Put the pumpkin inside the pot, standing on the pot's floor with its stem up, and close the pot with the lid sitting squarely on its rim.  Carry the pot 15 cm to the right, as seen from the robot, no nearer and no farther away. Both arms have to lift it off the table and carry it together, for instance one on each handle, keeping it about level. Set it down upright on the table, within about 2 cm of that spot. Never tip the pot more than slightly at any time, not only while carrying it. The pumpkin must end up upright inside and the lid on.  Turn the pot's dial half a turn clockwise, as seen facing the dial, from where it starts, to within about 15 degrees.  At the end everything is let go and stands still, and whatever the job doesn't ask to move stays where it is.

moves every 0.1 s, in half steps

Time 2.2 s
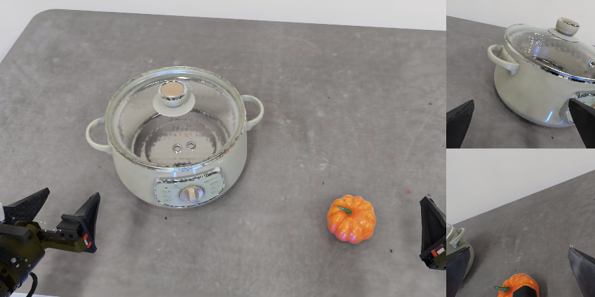C552 R572612312484514598589545508089 L446621323531526592594474476088

R496504500496498496500 L506496506498502502500
R492510503491494493500 L511490513496504504500
R486518505485490485500 L520476523499504508500
R482522505480488481500 L524464528501506510500
R478526504476484478500 L529460536499506512495
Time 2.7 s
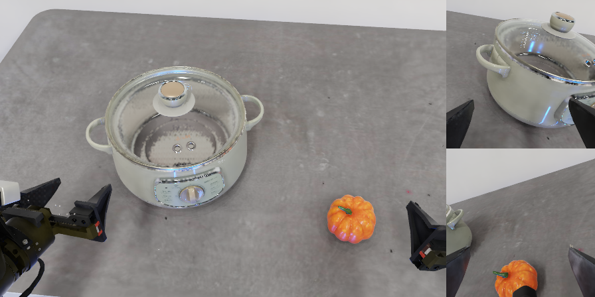C552 R569616313479527594592538510089 L451619327533533588594478473087

R480528506474484474500 L533458540497508514495
R480530506474484472500 L537458543495508516494
R480530506474484472500 L538458545495510516500
R483530507474484472500 L540462547495510516495
R483530507474484474500 L542466547493510517500
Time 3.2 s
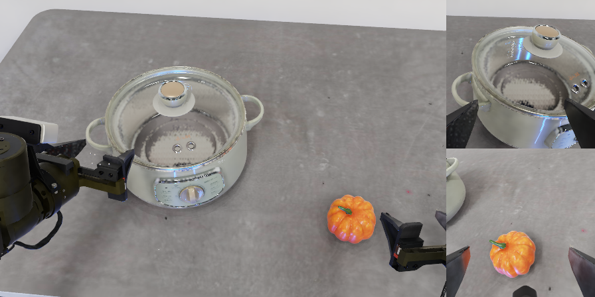C552 R564623314474551582596521517089 L460611337536543583593487466079

R482530505474484474500 L542472547491510517500
R482530505474486474500 L540478545491510517500
R490518505484492481500 L526488526495506512500
R492516505485492483500 L524492522495506510495
R490516505485490483500 L524492526495506510495
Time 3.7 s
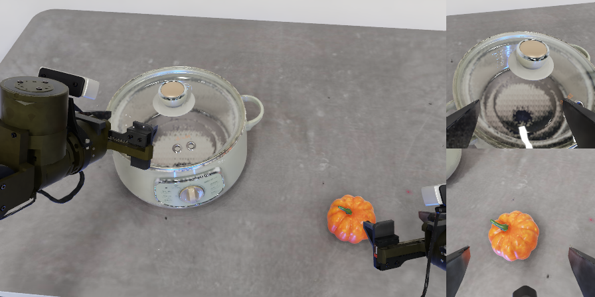C552 R560628315476568569597509525089 L468607346536552578592494461076

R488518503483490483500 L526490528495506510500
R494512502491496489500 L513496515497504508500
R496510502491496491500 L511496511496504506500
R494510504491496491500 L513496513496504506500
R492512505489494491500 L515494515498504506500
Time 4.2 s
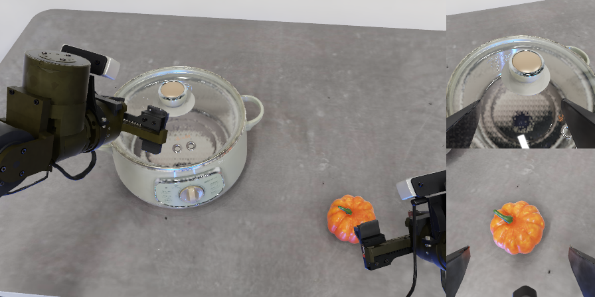C552 R558631315478576561596504529089 L472606350536556575591498458074

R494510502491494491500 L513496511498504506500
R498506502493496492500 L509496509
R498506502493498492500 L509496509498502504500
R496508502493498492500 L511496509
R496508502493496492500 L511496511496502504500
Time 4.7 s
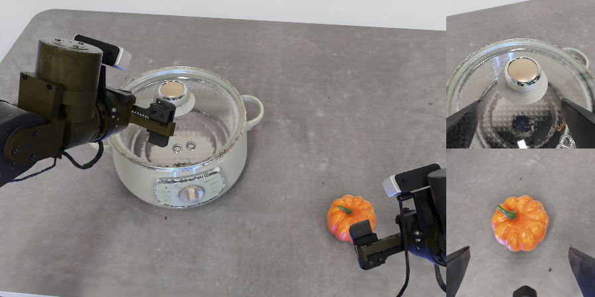C552 R557633315481581555595500533089 L474605353535558573590500457074

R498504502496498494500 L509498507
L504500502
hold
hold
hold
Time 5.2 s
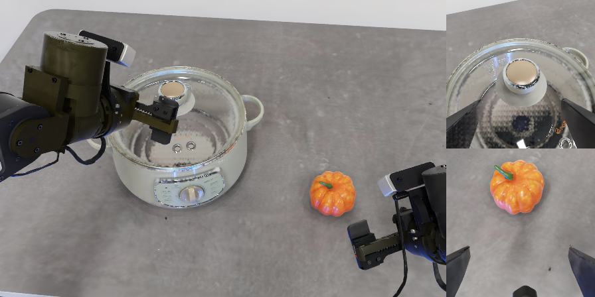C552 R557633316482582554594499533089 L475605353535559573590500456074

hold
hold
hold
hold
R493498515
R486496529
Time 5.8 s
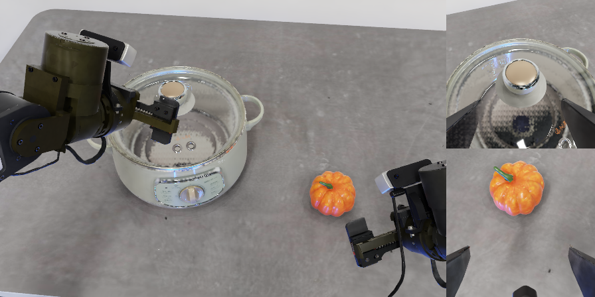C552 R556633317482583553594499534089 L475605353535559573590501456074

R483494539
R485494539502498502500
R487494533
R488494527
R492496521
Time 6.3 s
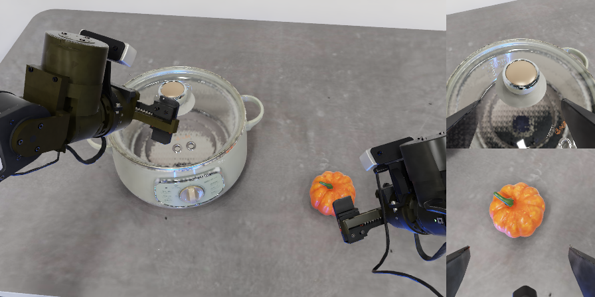C552 R553632325482583554594498534089 L475605353535559573590501456074

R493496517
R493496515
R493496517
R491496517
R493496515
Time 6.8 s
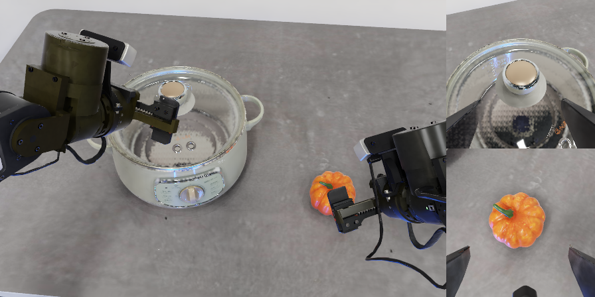C552 R552632328482583554594498534089 L475605353535559573590501456074

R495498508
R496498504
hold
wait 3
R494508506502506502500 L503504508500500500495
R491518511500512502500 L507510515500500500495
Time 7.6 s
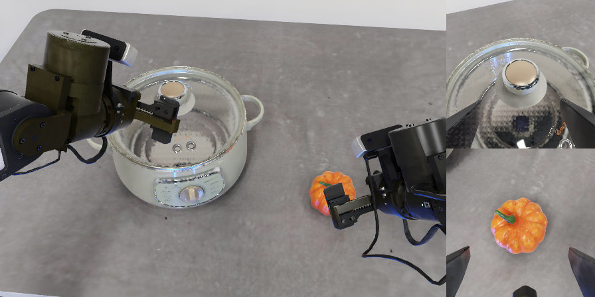C552 R551632329482582554594499533089 L475606354535560572590501456071

R487532517500524500500 L512516525502500500494
R488540521500534500500 L514516531
R492542525502530500500 L517514533504500498494
R496538526502522502500 L514514531
R498538530502512502500 L514514531502500498494
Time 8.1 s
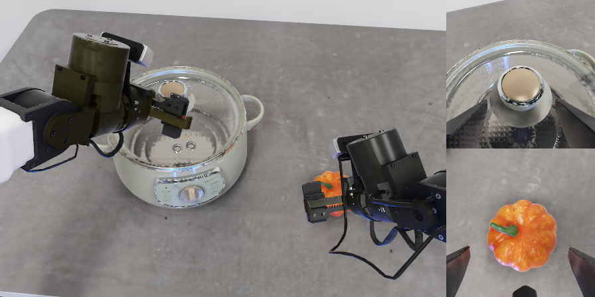C552 R547642334491583556599499517089 L478611360535560572590501456063

R499542532502506500500 L514516531502500498495
R500540530 L512512525502500498495
R500536528 L510510521
R501520518 L505502514
R503506508 L502500506
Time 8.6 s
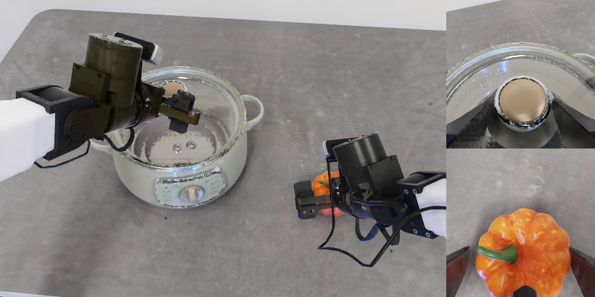C552 R547650340493582556599499515089 L480614364535560572590501456058

R502498504502500500473
R502500500500500500473
R504500500500500500485
R502500500500500500486
R502502500500500500487
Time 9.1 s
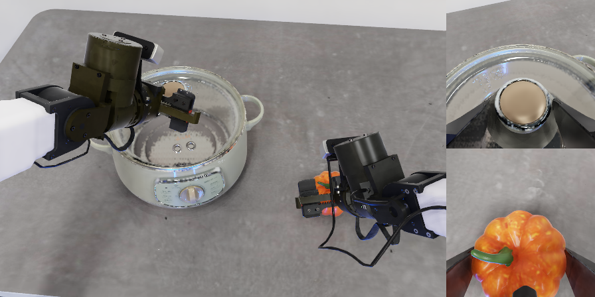C552 R547650340492582557599499515075 L480614365535559573590501456058

R502502500500502500487
R502484500500500500490
R502468498498498500490
R500446498498494500490
R498436496498492498490
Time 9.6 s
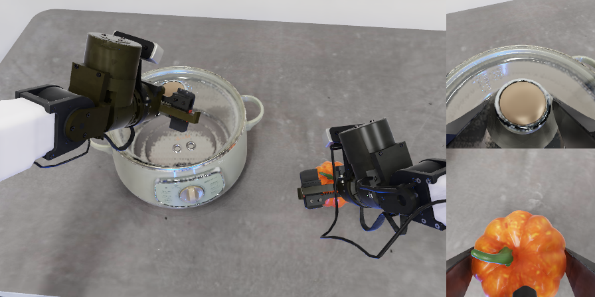C552 R546641341490581557599499517075 L481614365535559573590501456058

R498456494498492498490
R485460493496486498490
R471454492494478498490
R470452496498478498490
R465456495498478498490
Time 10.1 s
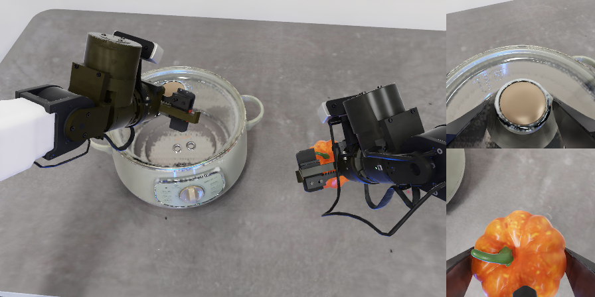C552 R541629341484581556596499530075 L481614365535559573590501456058

R457456493496476498490
R460458497496480498490
R459458495496478498490
R458458495496476498490
R458460495498476498490
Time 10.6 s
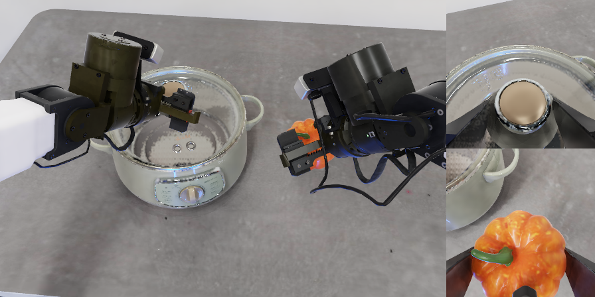C552 R531616342474581552589499546075 L481614365535559573590501456058

R463470495498480498490
R469476494496482498490
R474478496496486498490
R480482496498488498490
R486488495498490498490
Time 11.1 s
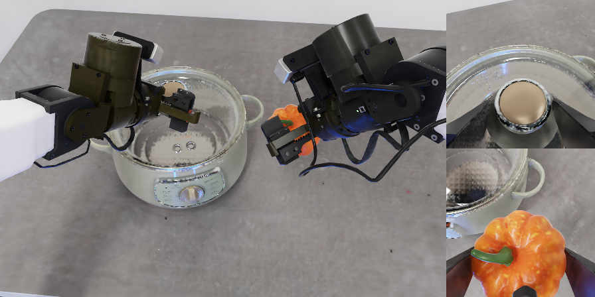C552 R524610342469582549583498556075 L481614365535559573590501456058

R492496497498494500490
R492498497498494500490
R490494497498494500490
R488492497498494500490
R490492497498494500490
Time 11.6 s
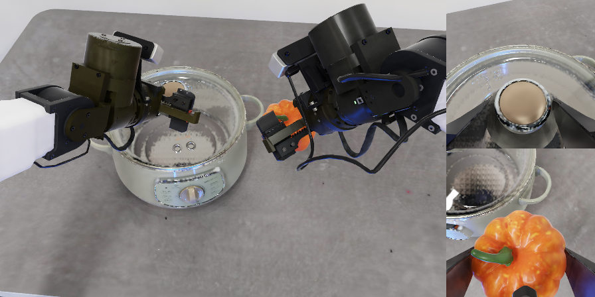C552 R522608342467582547580498559075 L481614365535559573590501456058

R490492497498494500490
R492496497
R496500496
R500504498
R500504498
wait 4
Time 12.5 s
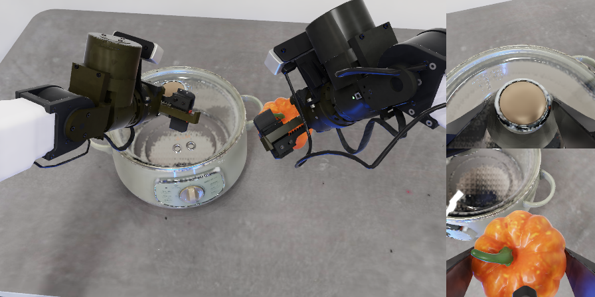C552 R521607342466582546579499561075 L481614365535559573590501456058

L500500500500500500469
L500500500500500500469
L500500500500500500481
L500498500500500502483
L500500500500500502483
L498500500500500500483
L500482500
L500464500
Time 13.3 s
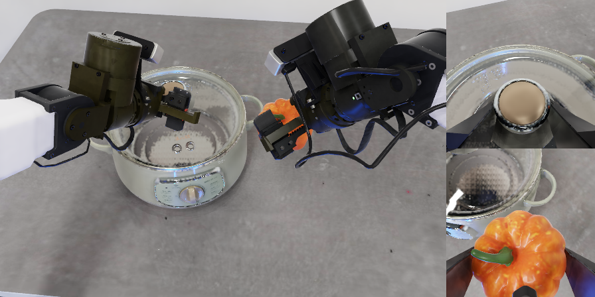C552 R521607342466582546579499561075 L480614364535560572590500456045

L498438500
L498412504
L503410510510500495490
L487402513515498493490
L467404513514494495490
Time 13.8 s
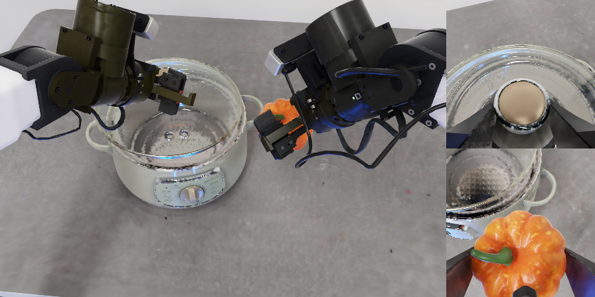C552 R521607342466582546579499561075 L478604363534565568590500456045

L467412511514494495490
R485500507 L453428512514492495490
R471500512500498500490 L440444509514492495490
R469498512 L442452509514494495490
R455496520502498500490 L441454511516492495490
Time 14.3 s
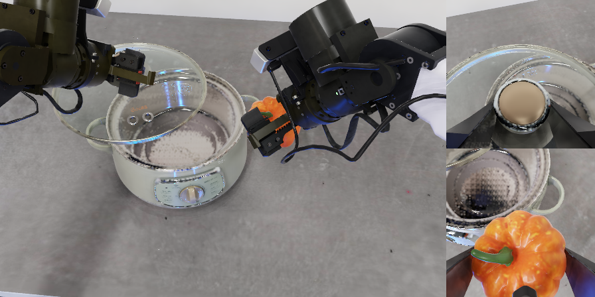C552 R516607344465582545578499563075 L464598364527564572593501464045

R440496529 L442460509514496495490
R438500527502498502490 L444462506514496495490
R440500527 L444462508514494497490
R436498531502498502490 L448460508514496497490
R432498531 L446460508514496497490
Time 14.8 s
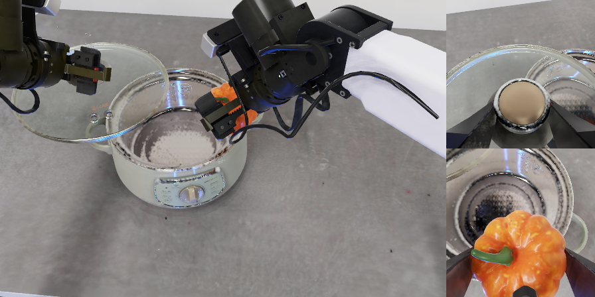C552 R500607351462581544575500566075 L448597364523564573596500470045

R457502519 L466462507514498497490
R457508519502500500490 L469464508514500497490
R446510528502498500490 L467462509514500497490
R432516533 L454462508514496499490
R457516519 L469462508516498501490
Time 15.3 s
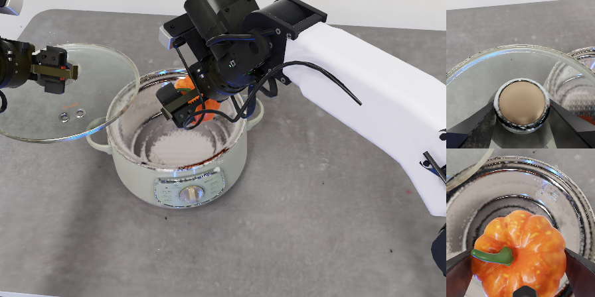C552 R487610357460581544573500568075 L437598364519565574597499476045

R469530518500500500490 L483460509516502499490
R466542527 L489460509516504497490
R458550531504500502490 L483460509516502499490
R464560527 L485460511514502499490
R470560526 L491460511514504499490
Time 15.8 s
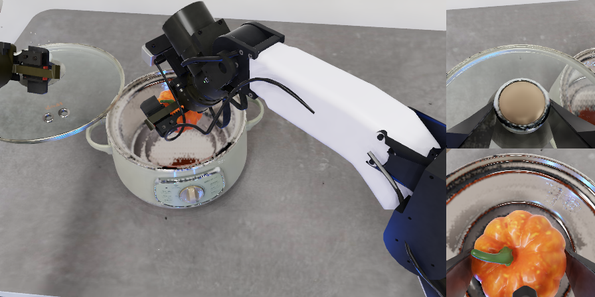C552 R479621362460581543573500569075 L432598364518565574597499478045

R478556526 L495460510514504499490
R484558521 L493456513516504499490
R485560519 L491454515516506499490
R489552517 L491456515516506501490
R493544513 L493456513516506501490
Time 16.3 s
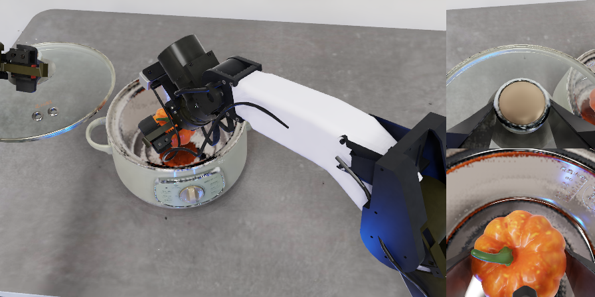C552 R476635365460581543573499569075 L428597364518564574597499478045

R497530508 L495458512514506499490
R496526506 L495456512514504499490
R498516506502502502514 L499458512516504499490
R498508506502502502514 L501458512516506501490
R504486500502502500509 L505460512516506501490
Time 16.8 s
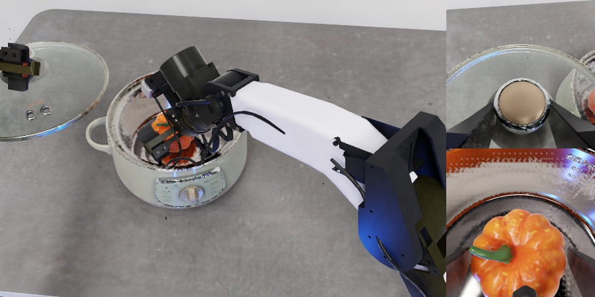C552 R476639366459580544573499569087 L426597364518564574598498478045

R506462498 L509460511516506499490
R513438489504500500500 L511460511516504499490
R517428485506500498500 L513460511516504499490
R517436483508498497500 L513460513516504501490
R520444476513494493500 L513462511516504501490
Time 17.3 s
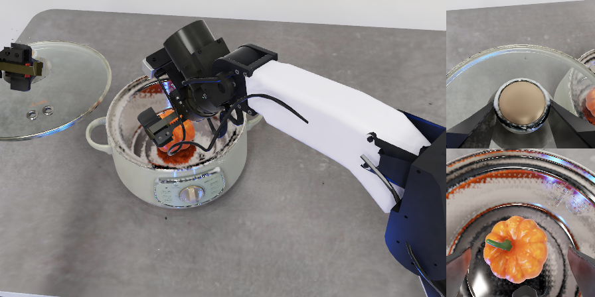C552 R479625363459578547572497569087 L427597364519564574597498476045

R526444470521490490500 L513462511516504501490
R526440472525488490500 L511462511514502501490
R534440477529486492492 L513462511516502501490
R544446478533484491492 L517462511516502501490
R537460487527488492495 L515462511516502499490
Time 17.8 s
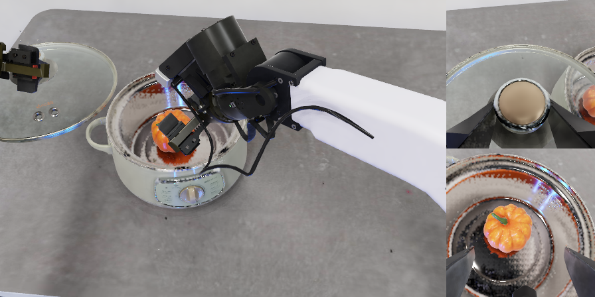C552 R488613355458571556563478575080 L429597364519565574597499476045

R544464495530488494495 L527462512516504499490
R558474493531486492500 L539462513518504499490
R552474496527488492500 L539462513518506499490
R552476502528488494500 L547462514518506499490
R562486499528486494500 L559464515520506498490
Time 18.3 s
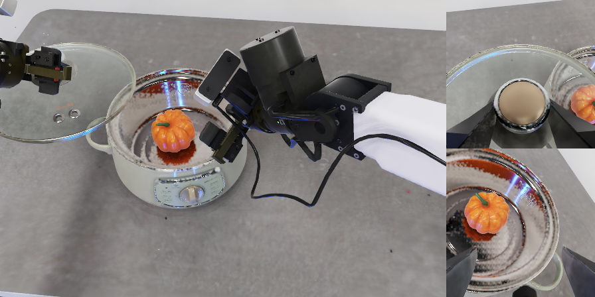C552 R501609352456562565553459575076 L438598364522564574596499472045

R566488499528486494500 L569464513520508496490
R559488505530484494492 L573462514520510496490
R553496508530484494492 L573460516520508496490
R549502508528484494495 L574460518520508494490
R535500509530484494495 L576464518520506494490
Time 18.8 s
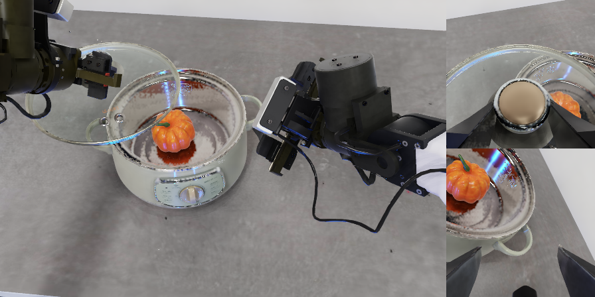C552 R517610353452551571542442570067 L456599364528562573593500464045

R523500510532482494500 L576466518520506494490
R517502511530482494500 L575464516520506494490
R511500511530484494495 L574464518519506492490
R507498510530484494500 L576466518519506492490
R505498508528484494500 L572464518519504492490
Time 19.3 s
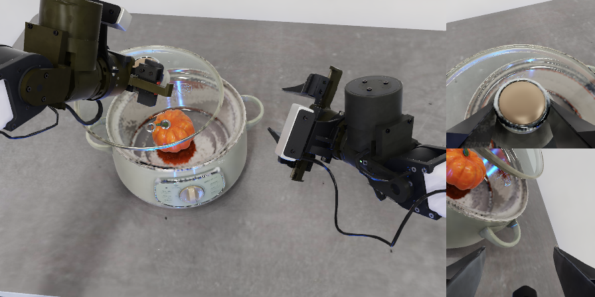C552 R522613356446539575529426560060 L473602364533560572590501457045

R505502510534482493500 L564476517519504490490
R503506512537480491500 L554486520519504490490
R501510514541478491492 L532498520519500490490
R501508514543476491492 L515504517517498491490
R499510516543476489492 L505492518517496493490
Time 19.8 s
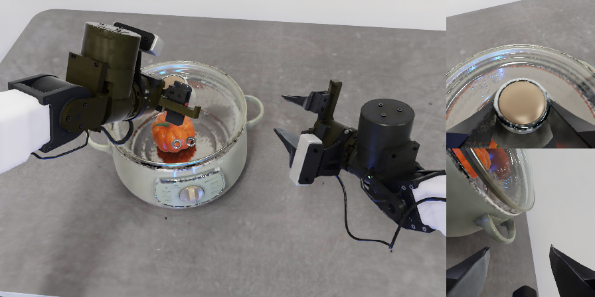C552 R523618359436523574515410541052 L481611364536559572589501455045

R499512516543478489495 L506480520517498493490
R499516516541478489493 L507472517515498491490
R501516514539478491495 L507472513513498493490
R499506508528484494500 L505470514511500493490
R498502504524488494500 L505476510510500495490
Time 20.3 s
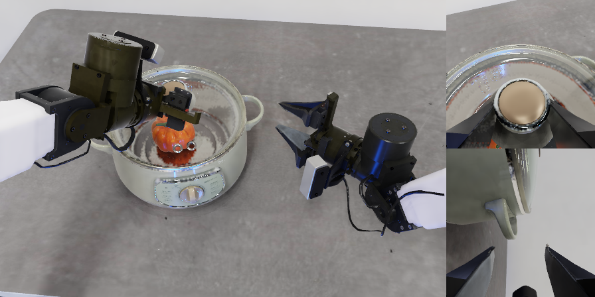C552 R524623363427509568503401517045 L481613365536558573590501455045

R496504506522488494500 L503482508508500497490
R500514506520490494500 L502484506506500498490
R500508504514492497500 L502484506
R500504502510494499495 L500490502504500500490
R498504502510494499495 L500494500502500500490
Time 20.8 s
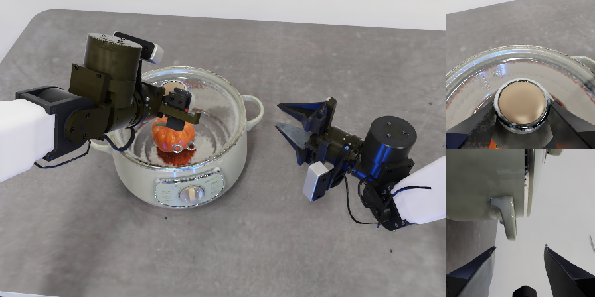C552 R524625365423503563499400504042 L481614365536558573590500456045

R500508502508496497500 L500500498500500502490
R500506502506496498500 L500502498
L498500498500500502518
L500500498500500502518
L500500498500500500513
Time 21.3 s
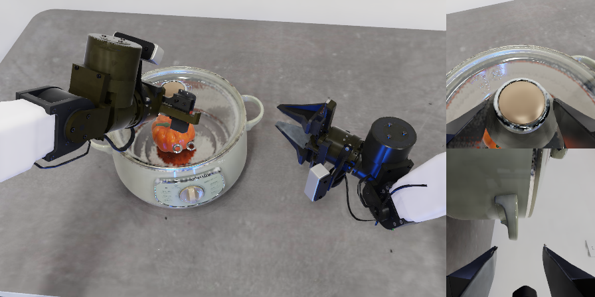C552 R524626365421502562497400500040 L481614364536559573590501456060

hold
hold
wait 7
L493484489502502506500
L488470477507504510500
L479464468515508515500
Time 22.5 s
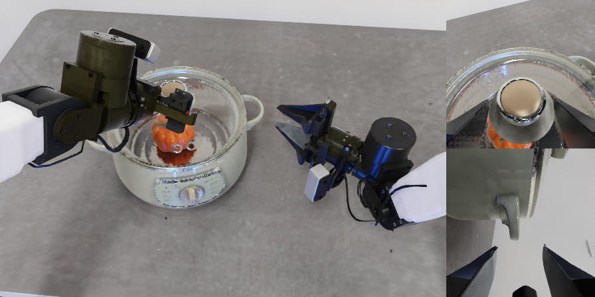C552 R524626365421502562498400500040 L479610362535557574589505454061

L471470466520512521500
L465482469524514526500
L462490473526516528500
L454496476530518530495
L450496474530518528495
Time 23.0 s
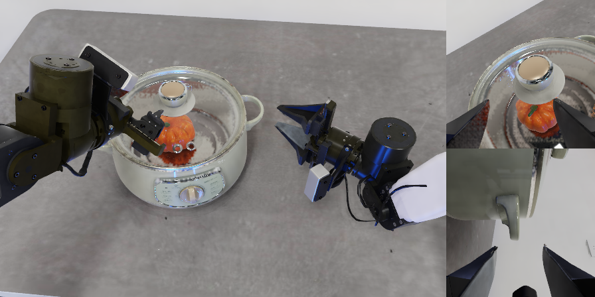C552 R524626365421502562498400500040 L469607354533548581579532448058

L446500472530520528495
L444504470530520528500
L444508470532520528500
L448508472532522528500
L452510476530522528500
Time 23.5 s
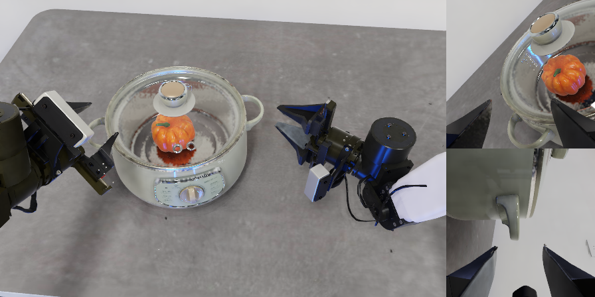C552 R524626365421502562498400500040 L454609347535536586563560450055

L456512477530522528500
L463516483530522528494
L467516487532524528494
L477514492532524528495
L486512495532522528500
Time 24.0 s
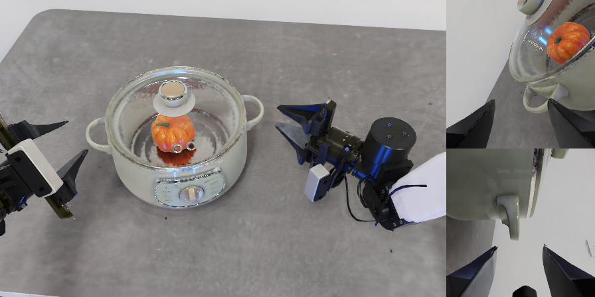C552 R524626365421502562498400500040 L444615344541525588541581458049

L490510499532522530500
L490510501532522530500
L494512502534522527495
L496516504534520527495
L496516506532520528495
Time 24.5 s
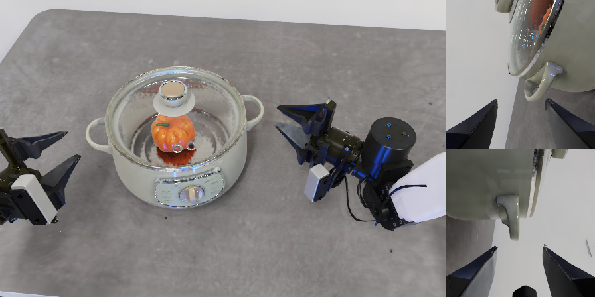C552 R524626365421502562498400500040 L441620345550514586517595475044

L494514506530518526500
L496512502523514518500
L498510500519512515500
L500510500515510513500
L500512502513510511500
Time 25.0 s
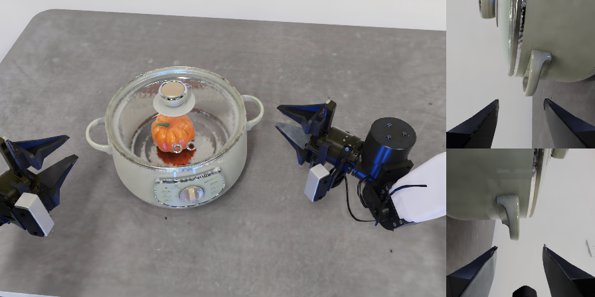C552 R524626365421502562498400500040 L439623346556508583502599489042

L498512502511508511500
L498510502511508511500
L498512502511508509500
L500510500506506506500
hold
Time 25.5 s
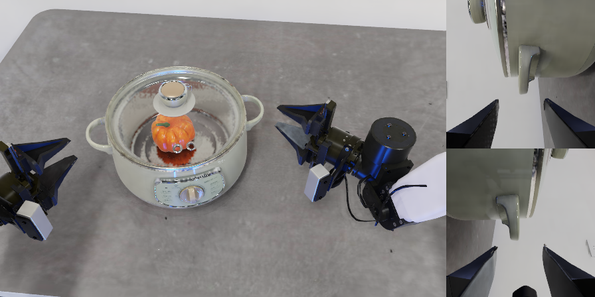C552 R524626365421502562498400500040 L438625347558505581494600498042

L502502498
L502504498
L502504498
L502504498
L502504498
L502506498
L502506498
L502506498
L502506498
L502506498
L502506498
L502506498
L502504498
L502504498
L502504498
L502504498
L502504498
L502504498
L502504498
L502504498
